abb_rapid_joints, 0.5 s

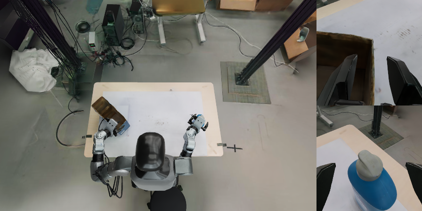R joints -17 0 -22 -40 17 63 -30, 290 -293 192, 73 -56 -40, -61 -80 1, 81. L joints 9 51 28 -24 -31 37 -51, 244 218 178, 63 -56 -54, -66 -75 2, 36. Camera -17 -9 1191, 37 0 -93, 3 -100 2
T_ROB_R: MoveAbsJ [-16.6,0.3,-21.9,-40.3,17.4,62.6,-30.4], vmax, fine, tool0;
T_ROB_R: g_MoveTo 81.3;
T_ROB_L: MoveAbsJ [8.9,50.9,28.0,-24.2,-31.3,36.7,-51.3], vmax, fine, tool0;
T_ROB_L: g_MoveTo 36.1;

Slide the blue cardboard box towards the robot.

T_ROB_R: MoveAbsJ [-18.4,1.7,-23.5,-48.4,19.2,70.9,-32.9], vmax, fine, tool0;
T_ROB_R: g_MoveTo 81.8;
T_ROB_L: MoveAbsJ [7.8,49.5,24.3,-21.8,-28.9,33.8,-50.5], vmax, fine, tool0;
T_ROB_L: g_MoveTo 35.6;
